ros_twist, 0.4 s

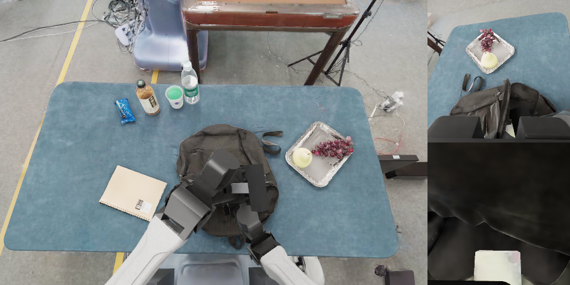R 347 -81 47, 84 27 -46, 30 -95 0, 55. L 342 -86 265, 26 -72 -65, -96 -10 -27, 8. Camera 206 -7 878, 38 -1 -92, -2 -100 0

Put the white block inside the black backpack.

right_twist: {linear: {x: -0.001, y: -0.001, z: 0.000}, angular: {x: 0.01, y: 0.00, z: -0.01}}
right_gripper: {position: 0.074}
left_twist: {linear: {x: -0.002, y: 0.002, z: 0.001}, angular: {x: 0.00, y: 0.00, z: 0.00}}
left_gripper: {position: 0.003}
